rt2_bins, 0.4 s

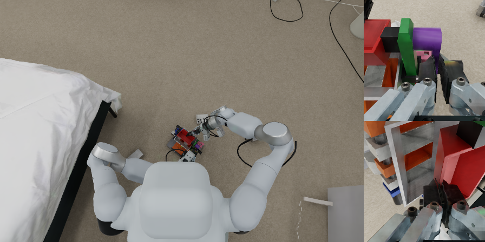R 423 -43 185, -17 72 -68, -59 47 65, 3. L 335 -104 181, 68 -56 -48, -63 -77 0, 8. Camera 43 -14 1495, 34 0 -94, 1 -100 0

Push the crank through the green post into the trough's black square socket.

0 128 128 128 128 128 128 255 130 129 128 127 127 128 208
